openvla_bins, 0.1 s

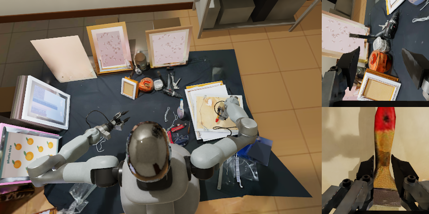R 508 71 1562, 0 31 95, -91 -40 13, 22. L -240 56 1330, 69 -48 54, 9 80 59, 55. Camera 1605, -2 -32 -95

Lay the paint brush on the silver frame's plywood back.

128 129 131 128 128 128 0 128 128 128 128 128 128 153
